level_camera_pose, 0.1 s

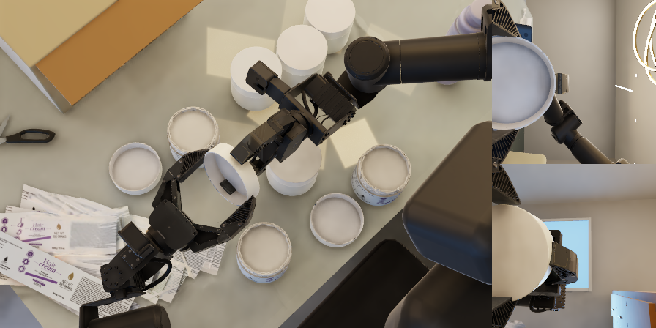R -35 951 296, -71 -26 -65, -19 97 -18, 100. L -14 954 315, 73 -17 66, 67 0 -74, 99. Camera 1214, 0 95 32, 100 0 0
R491738324429474435481597482100 L497738329573483566567500426099

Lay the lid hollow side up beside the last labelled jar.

R491738324429474434481597482064 L497738329573483566567500426059
